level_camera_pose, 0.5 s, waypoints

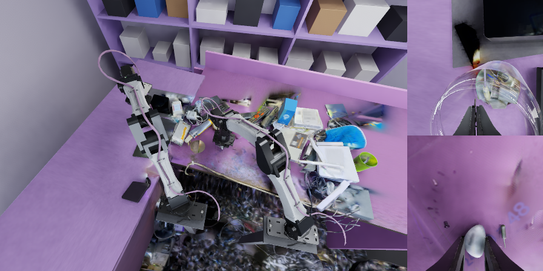R 101 845 455, 0 100 -1, 97 0 -25, 16. L -311 688 604, -18 92 36, 94 26 -20, 1. Camera 831, 0 85 53, 100 0 0
R525711364500600499597500475016 L422672401482592536594526480001

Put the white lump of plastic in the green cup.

R525704364501600499597499475000 L422673402482591536594527479016
